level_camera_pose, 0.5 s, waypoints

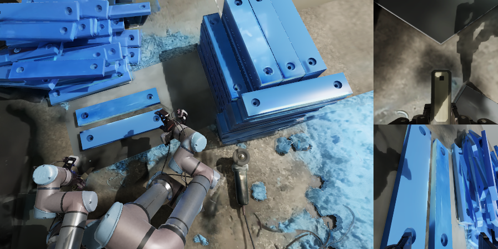R -146 1102 356, -65 55 53, -18 -79 59, 88. L -533 1159 56, 0 100 0, -78 0 63, 28. Camera 1265, 0 96 29, 100 0 0
R463776339435555553482421559088 L367790264500600500422500563028

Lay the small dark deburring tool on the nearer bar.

R464776339436555553481421559088 L378788308500600500449500586001
